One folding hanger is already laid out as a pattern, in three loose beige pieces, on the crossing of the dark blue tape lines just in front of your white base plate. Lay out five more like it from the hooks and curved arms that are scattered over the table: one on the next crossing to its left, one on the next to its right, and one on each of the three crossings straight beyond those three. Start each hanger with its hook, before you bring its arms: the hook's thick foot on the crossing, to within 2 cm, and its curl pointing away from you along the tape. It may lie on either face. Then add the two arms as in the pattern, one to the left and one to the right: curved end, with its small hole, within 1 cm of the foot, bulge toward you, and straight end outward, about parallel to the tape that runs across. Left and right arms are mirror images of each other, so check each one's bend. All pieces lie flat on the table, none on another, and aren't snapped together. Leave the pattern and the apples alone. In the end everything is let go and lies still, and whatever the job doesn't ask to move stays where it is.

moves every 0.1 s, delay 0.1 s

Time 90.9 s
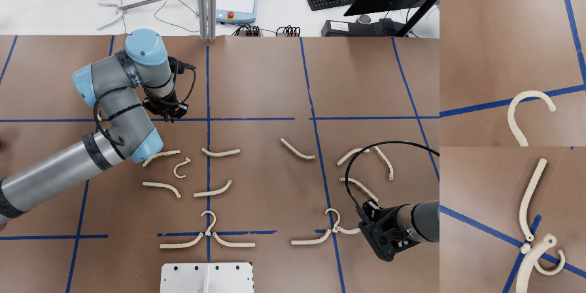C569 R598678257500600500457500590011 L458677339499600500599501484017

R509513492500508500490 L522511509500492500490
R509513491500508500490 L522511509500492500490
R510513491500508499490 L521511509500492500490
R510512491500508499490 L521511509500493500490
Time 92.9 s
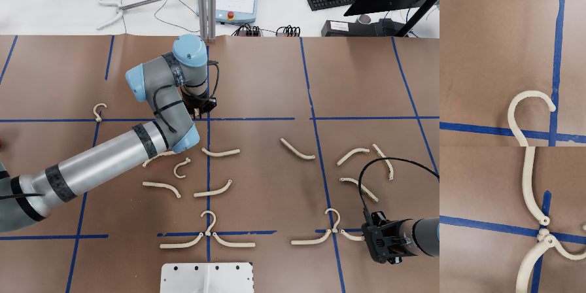C569 R606689250500600500484500599011 L478690349500600500599501512017

R503503498500505500490 L508503503500496500490
R503503498500505500490 L509503503500495500490
R503503498500506500490 L509503503500494500490
R503503498500505500490 L507503502500495500490
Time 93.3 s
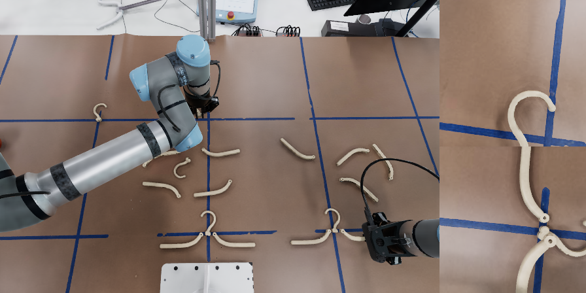C569 R606690250500600500488500599011 L480691350499600500599501516017

R503503498500505500490 L507503502500495500490
R503503497500506500490 L507503502500495500490
R503502498500504499490 L506502502500496500490
R503502498500505499490 L506502502500495500490
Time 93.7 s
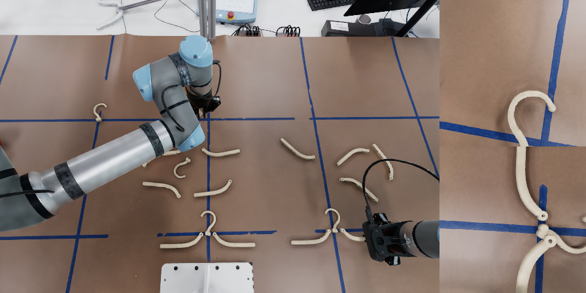C569 R607691249499600500493500600011 L481692350499600500598501520017

R503502498500506499490 L506501502500495500490
R503502498500505500490 L505501502500495500490
R503502498500505500490 L504501502500495500490
R503503498500504500490 L504501501500496500490
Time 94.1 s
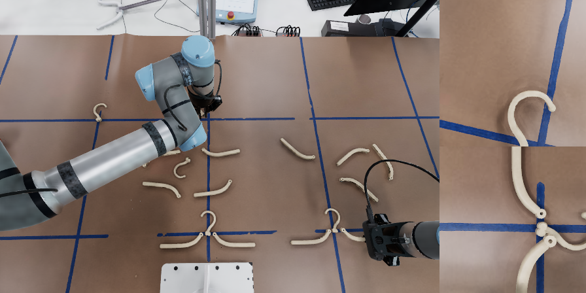C569 R607691249500600500497500600011 L482692351499600500597501524017

R503503498500504500490 L504501501500496500490
R503503498500503500490 L504500501500497500490
R503502498 L504500501
R503502498 L504500501
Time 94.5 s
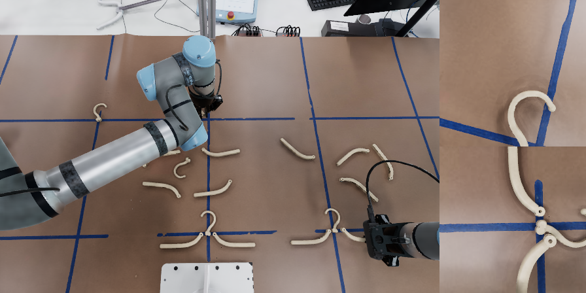C569 R608692249499600500500500600011 L483693351499600500596501527017

R503502498 L504501501
R503502498 L504501501
R503502498 L504501501
R503502498 L505501502
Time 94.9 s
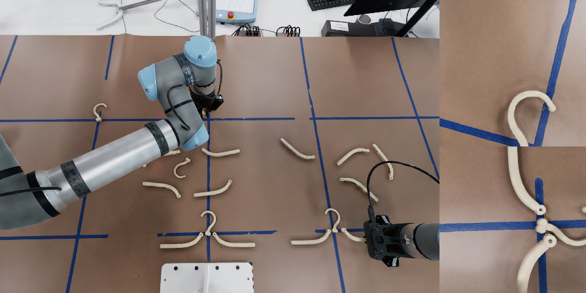C569 R608692248499600500501500600011 L484693351499600500596501528017

R503502498 L505501502
R503502498 L505501502
R503502498 L505501502
R502502499 L505501501
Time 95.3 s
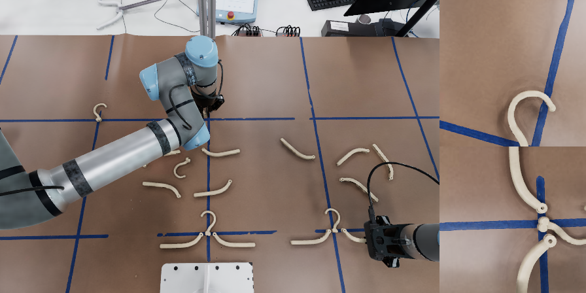C569 R608693248499600500501500600011 L484693352499600500596501528017

R502501499 L504500501
L503500500
L502499500
hold
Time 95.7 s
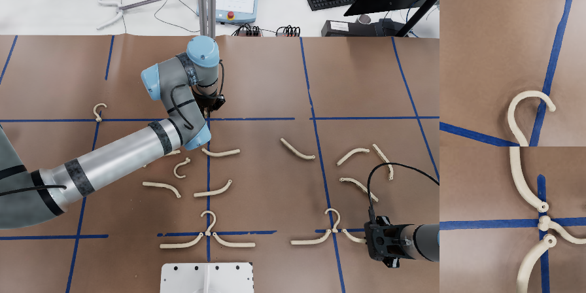C569 R609693248499600500501500600011 L485694352499600500596501528017

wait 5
R500503500 L504502497500501500490
R500507501 L509504495500503500490
R500510501 L510509494500505500490
R499512501500499500490 L510512494500506500490
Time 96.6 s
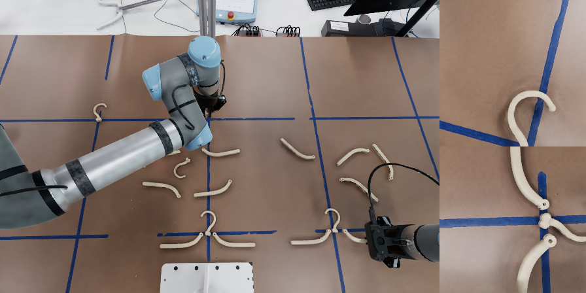C569 R609693248500600500501500600011 L486694351499600500596501528017

R498513501 L507514496500505499490
R498513500 L504514498500504499490
R498510500 L502511499
R498507500 L501507500
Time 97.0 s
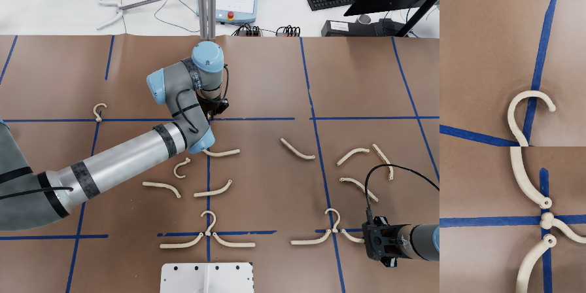C569 R610696248500600500501500600011 L488696350500600499597501524017

R498504500 L501504500
R499502500 L501502500
R499502500500500500514 L500502500500500500514
R499501500500500500514 L500502500500500500514
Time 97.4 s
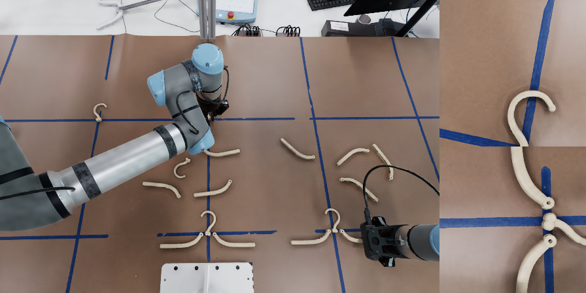C569 R609698248500600500500500600011 L488698350500600499597500522017

R499486500500500500514 L500486500500500500514
R500470500500500500514 L500470500500500500514
R491458515500497500507 L480458500500500500514
R482451531500493500500 L457452502
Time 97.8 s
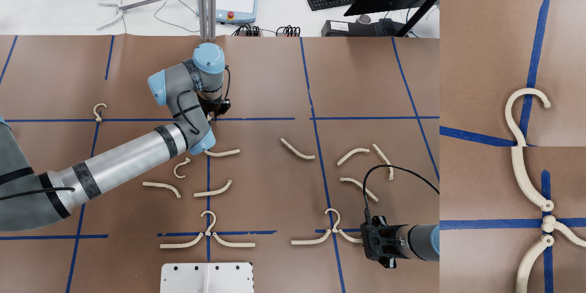C569 R609697248500600500500500600025 L489697350500600499598500522031

R474449545500488500500 L437450503
R467448554500484500500 L425449503
R473460544500487500507 L439461502500499501508
R472459546500485500507 L436461502500498501508
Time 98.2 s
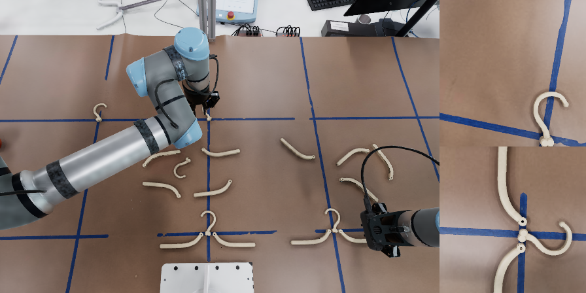C569 R603685257500600500492500600025 L478685350500600499598500522031

R471458548500484500507 L433460502500498501508
R467455553500482500507 L426456502500498500508
R464451558500480500500 L420453502
R472461546500484500500 L436462501
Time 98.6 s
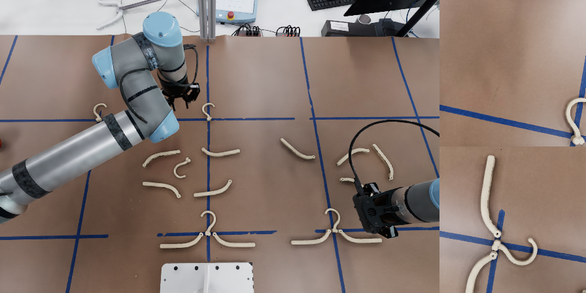C569 R596675268500600500479500598032 L463675350500600499597500523039

R472460547500484500500 L435461501
R471459548500483500500 L433460501
R475470542500483500500 L441471501
R479482535500482500500 L450483501
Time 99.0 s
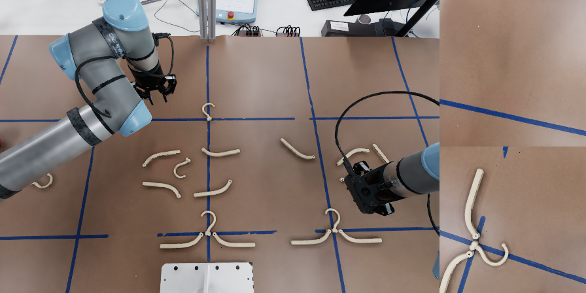C569 R589667278500600500466500594032 L449667350500600499597500523039

R484494527500482500500 L460495501500498501500
R488504521500482500500 L468504501
R490509518500482500500 L472508501
R491512516500483500500 L474510501
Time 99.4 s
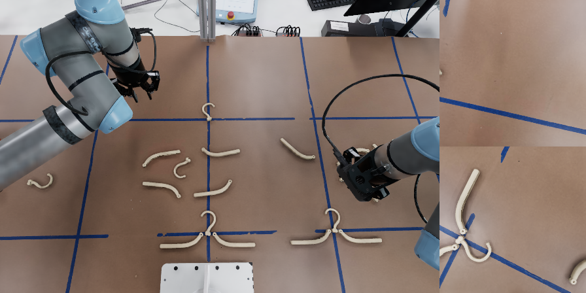C569 R584663286500600500453500588032 L438664350500600499597500524039

R492513516499483500500 L475511501
R492513515499483500500 L476511501
R492513515500483500500 L476512501
R492513515500483500500 L476512501501498500500
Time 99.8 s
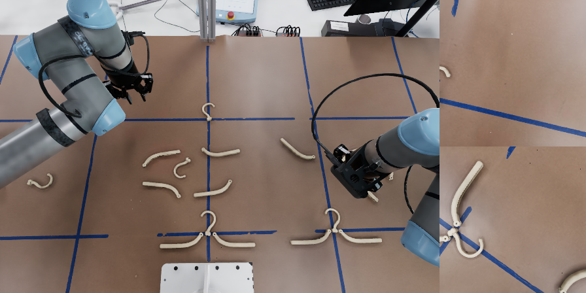C569 R581667291500600500439500579032 L432667350500600499597501524039

R492513515500482500500 L476512501
R492513515500482500500 L476512501
R492513515500482500500 L476512501
R492514516500483500500 L475512501
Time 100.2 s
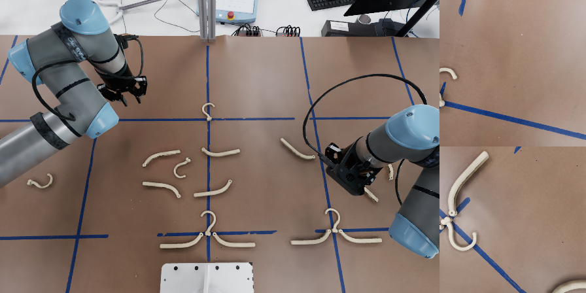C569 R579670294500600500428500569032 L427670350500600500597500525039

R492514516500483500500 L475512501
R492514516500483500500 L475513501
R492513515500483500500 L475513501500498500500
R492513515500483500500 L475513501
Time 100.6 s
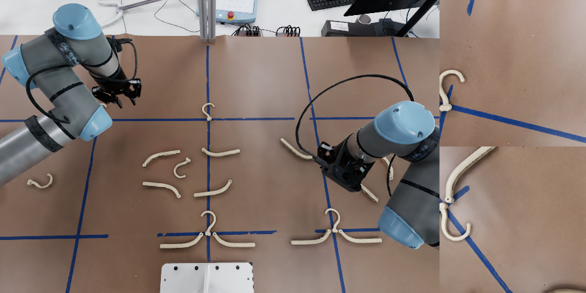C569 R576673298500600500418500558032 L422673350500600500597500525039

R492513515500483500500 L475513501
R492513515500483500500 L475512501
R492513516500482500500 L475512501
R492513516500482500500 L475512500
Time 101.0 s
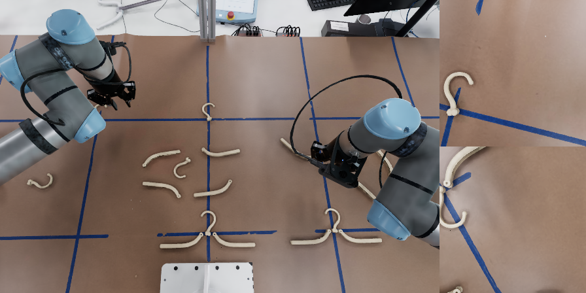C569 R574677301500600500411500545032 L417676350500600500597500526039

R492513516500482500500 L475512500
R492513515500483500500 L476513500500498500500
R492514515500483500500 L476513501
R492514515500483500500 L476513501
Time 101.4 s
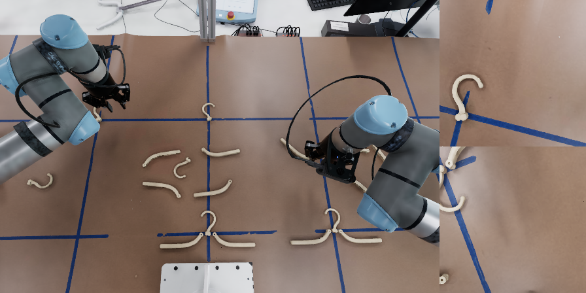C569 R571680305500600500405500531032 L412679350500600500596500526039

R492514516500482500500 L475512501
R492513516500482500500 L475512501
R492513516500481500500 L475512501
R492513515500481500500 L475512501500498500500
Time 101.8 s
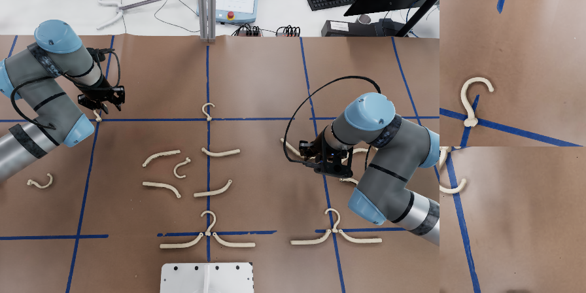C569 R569683309500600500401500517032 L407683350500600500596500527039

R492513515500480500500 L476512501
R492513515500479500500 L476513501
R492513515500479500500 L476513501
R493513515500478500500 L476512500
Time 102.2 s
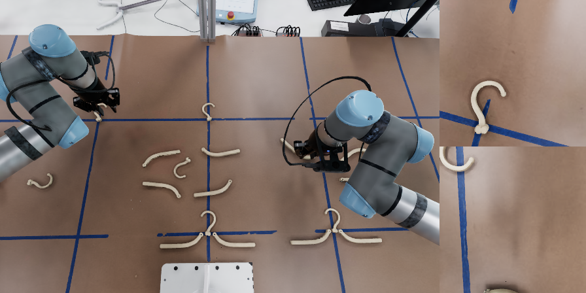C569 R567686312500600500400500503032 L403685350500600500596500528039

R495509511500483500500 L480509500
R496508510500484500500 L481508500500498501500
R496507509500484500500 L481508501
R497506508500487500500 L484507501
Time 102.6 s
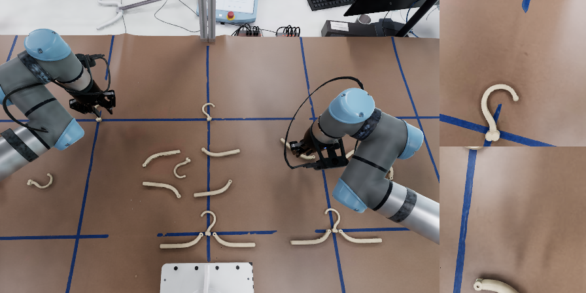C569 R565689315500600500401500484032 L398689350500600500596500528039

R497506508500485500500 L484507501
R497506507500485500500 L484507501
R498505506500487500500 L486505500
R498505506500485500500 L486505500
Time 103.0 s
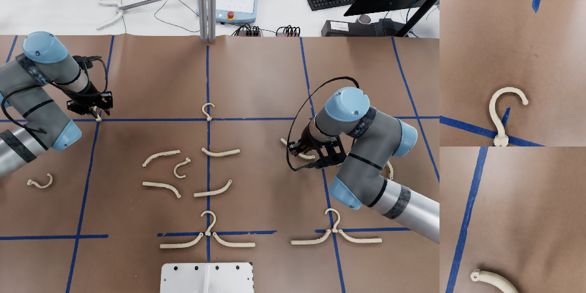C569 R564691317500600500403500474032 L395690350500600500596500529039

R498504506500484500500 L487505500
R499503505500487500500 L489504501
R499503505500485500500 L489504501500498500500
R499503505500485500500 L489504501
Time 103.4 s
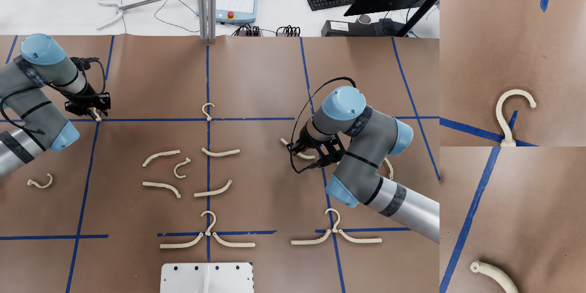C569 R563692318500600500408500461032 L393692350500600500596500529039

R499503504500487500500 L490503500
R499503504500485500500 L490503500
R499503504500484500500 L490502500
R500502504500487500500 L492502500
